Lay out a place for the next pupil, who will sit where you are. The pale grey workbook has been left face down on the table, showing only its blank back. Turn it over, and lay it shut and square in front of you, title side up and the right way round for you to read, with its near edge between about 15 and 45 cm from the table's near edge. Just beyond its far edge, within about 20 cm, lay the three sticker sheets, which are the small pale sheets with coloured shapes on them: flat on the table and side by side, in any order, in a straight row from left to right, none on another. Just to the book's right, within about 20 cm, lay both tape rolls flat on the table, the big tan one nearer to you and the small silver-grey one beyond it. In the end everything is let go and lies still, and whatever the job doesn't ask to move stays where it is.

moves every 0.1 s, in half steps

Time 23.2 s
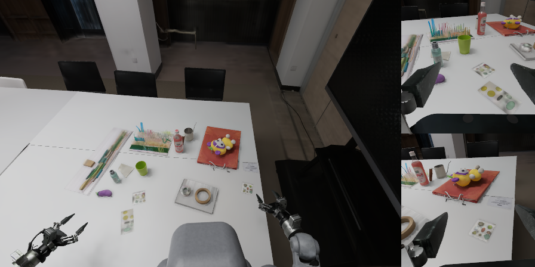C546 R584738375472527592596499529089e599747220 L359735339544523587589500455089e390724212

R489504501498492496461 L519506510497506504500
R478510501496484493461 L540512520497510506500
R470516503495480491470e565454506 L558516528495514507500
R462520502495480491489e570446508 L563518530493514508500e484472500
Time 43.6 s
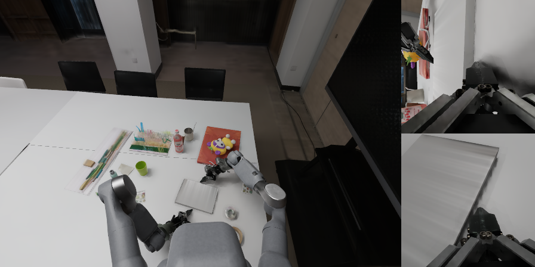C546 R498788415429569485479499598000e585710346 L488791372557546568487587452000e415674343

R498508479 L502502517
R498506483 L503500514
R500506487 L501500511
R502506490 L498484508
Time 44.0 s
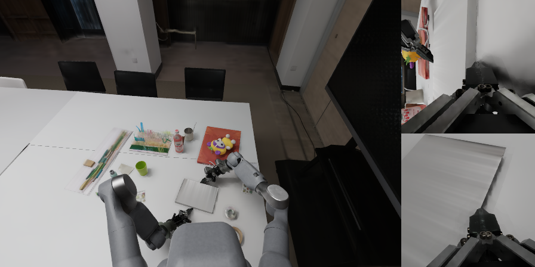C546 R498789413429569486479499598000e587710345 L489791374556547568486586451000e415672342

R500506491 L496468509e481468485
R500506491 L496456505502498499516e476464481
R501506493 L499452503504498498516
R500506491 L503450505508500498522
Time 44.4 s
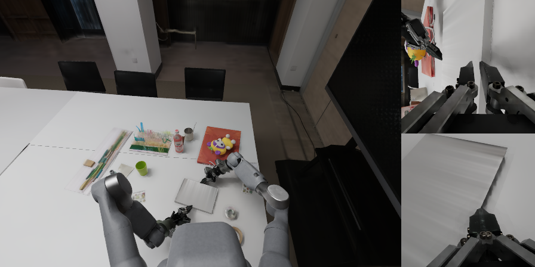C546 R498789413429569485479499598000e587710345 L488784374556547568486586452014e413667340

R501506493e501490502 L502452508512500496513
R500504496e499488503 L503452514525500491507
L505450518536500490500
R499496503 L506460520536500490500
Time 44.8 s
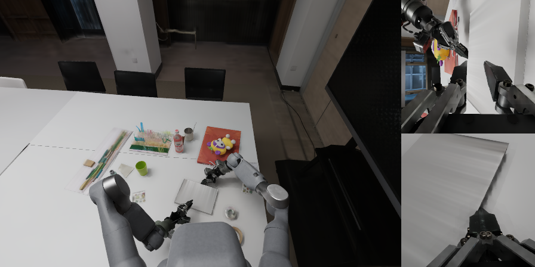C546 R498790411430569484478500598000e587709345 L489774377558530576491595469023e410670339

L510458527536500490500e460564489
L508460528537500489500e452572482
L504462529536498487500
L504474520521500493500
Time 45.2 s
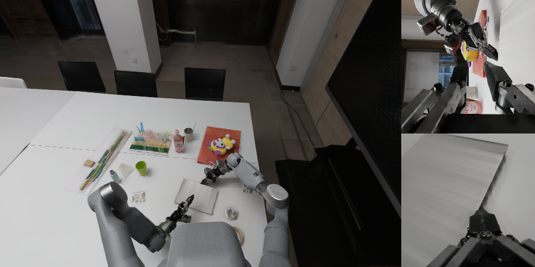C546 R498790411430569484478500598000e587709345 L490766382559507580498600492023e403681337

L501480515508500498500e469512480
L502464508502500499531e456490469
L498452505501498497531
R501502502 L505454504501500497525
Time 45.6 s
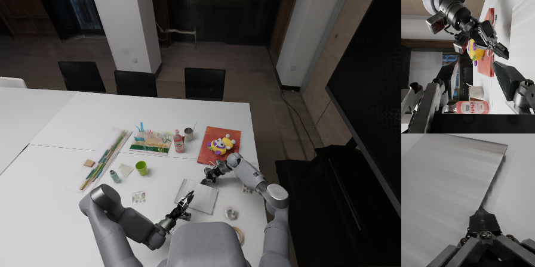C546 R498790412430569484478500598000e587709345 L490760384559506580499600494050e398679333

L506468506502502499509
L505488509487500505500e487458484
R500504500 L503502510471500509500e491430480
R500504500 L506502511466500509495
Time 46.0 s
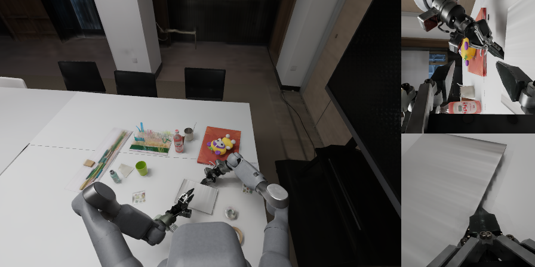C546 R498790412429569485479500598000e587709345 L491760386558520579494598479055e397670331

R499504498e497492504 L507512510466502509495
R499504498e497490504 L507518505468502508488
R503504501 L504516507475502509490
R501504502 L506512506480502506493
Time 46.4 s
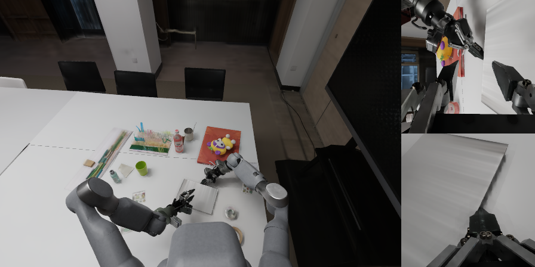C546 R498790412429569484478500598000e587708346 L491766387557541571488590458044e399658329

R501504502 L505508504480500506492
L501508502479500507493
R501504502 L503504501480502506495
R500504500 L502500504490500503500e497484490
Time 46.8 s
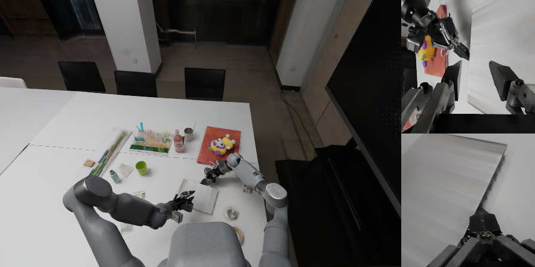C546 R498790412429569485478500598000e586708346 L491768386555554564484582445037e401652327

R502504499 L503496505496500502463e495498496
R502504499 L500502500496500502464
R502504499 L500504500498500501474
R502504499 L500504500500500500493
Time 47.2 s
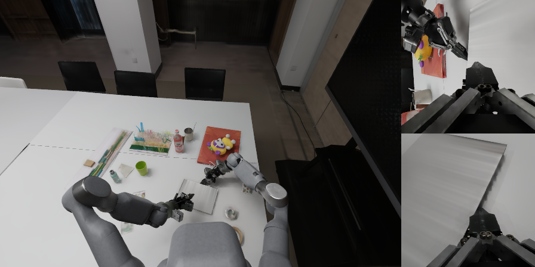C546 R498790412429569485478500598000e586708346 L491769386554556563483580443000e401652326

R502504499
R502504499
R502504499 L502496504
R502504499 L502496504
R502504499
R502504499
R502504499
R502504499
R502504499 L495512482504500498500
R502504499 L491524466506500499500
